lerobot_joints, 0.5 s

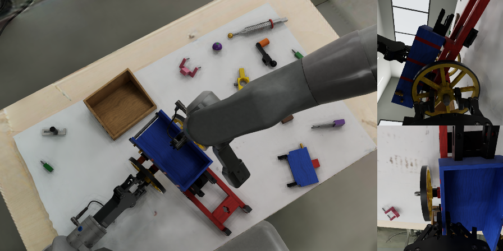R joints 103 26 -126 -100 -27 -20 46, 430 -68 136, 26 7 -96, -27 96 0, 5. L joints -39 32 92 -46 55 -44 61, 404 61 63, 26 -97 2, -22 -8 -97, 34. Camera 189 64 1038, 27 -16 -95, -51 -86 0
{"right_j1.pos": 102.7, "right_j2.pos": 25.7, "right_j3.pos": -126.5, "right_j4.pos": -100.4, "right_j5.pos": -26.8, "right_j6.pos": -19.8, "right_j7.pos": 46.3, "right_grip.pos": 7, "left_j1.pos": -39.3, "left_j2.pos": 31.6, "left_j3.pos": 92.3, "left_j4.pos": -45.6, "left_j5.pos": 55.2, "left_j6.pos": -43.9, "left_j7.pos": 61.2, "left_grip.pos": 48}

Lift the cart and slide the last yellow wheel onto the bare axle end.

{"right_j1.pos": 102.1, "right_j2.pos": 25.5, "right_j3.pos": -126.6, "right_j4.pos": -99.9, "right_j5.pos": -27.3, "right_j6.pos": -19.8, "right_j7.pos": 45.9, "right_grip.pos": 0, "left_j1.pos": -39.2, "left_j2.pos": 32.9, "left_j3.pos": 92.7, "left_j4.pos": -45.7, "left_j5.pos": 56.1, "left_j6.pos": -44.1, "left_j7.pos": 62.7, "left_grip.pos": 46}
